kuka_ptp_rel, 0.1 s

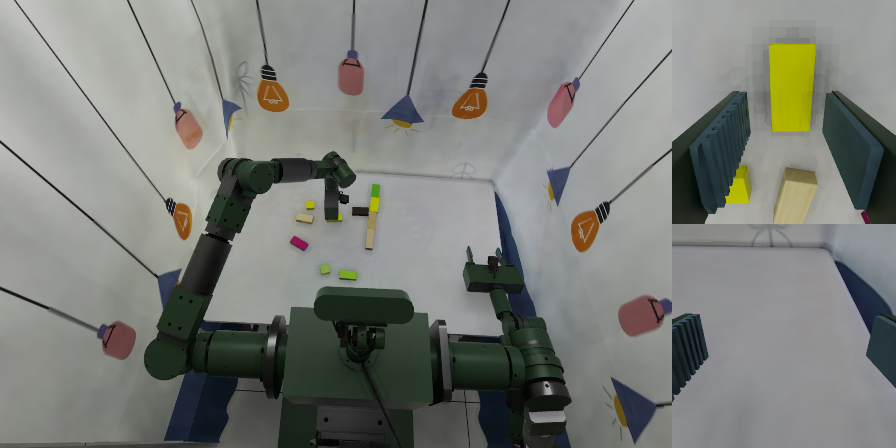R joints 75 -73 -74 -135 22 54 2, 397 -407 57, 93 -1 -37, -1 -100 0, 86. L joints 159 -109 52 64 36 55 34, 531 81 44, 0 0 -100, -100 -4 0, 40. Camera -145 34 1211, 47 2 -88, 5 -100 0

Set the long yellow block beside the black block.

L: PTP_REL {A1 0.06, A2 -0.33, A3 -0.04, A4 -0.10, A5 -0.02, A6 0.01, A7 -0.20}
L: GRIP(40.0)
